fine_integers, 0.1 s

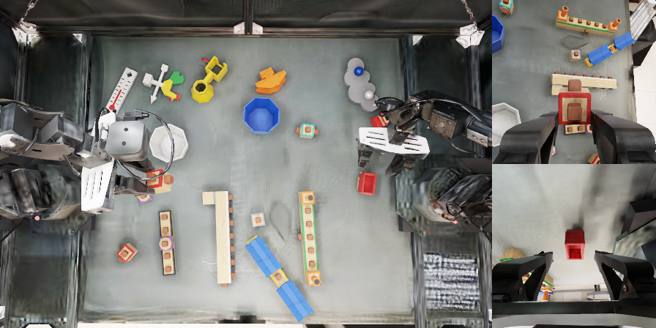R 57 -304 70, -49 8 -87, -17 -99 0, 56. L 19 173 287, -25 -54 -80, -95 -4 32, 30. Camera -8 10 864, 10 -1 -100, 1 -100 1
5729,-30372,6998,-29826,2556,7977,5600,1899,17286,28748,19009,-16558,2367,2974

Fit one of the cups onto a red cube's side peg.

5420,-30569,7079,-29833,2457,8029,5502,1871,17179,28760,19004,-16547,2345,1728
